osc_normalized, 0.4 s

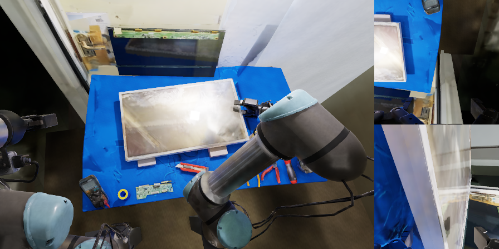R 491 -402 64, 45 82 -36, 10 35 93, 88. L 369 290 419, 49 1 -87, -2 100 0, 87. Camera 82 -8 983, 36 -15 -92, -19 -98 9

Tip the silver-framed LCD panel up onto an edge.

[0.001, 0.008, -0.001, 0.000, 0.000, 0.000, -1.00, 0.000, 0.000, 0.000, 0.000, 0.000, 0.000, -0.99]
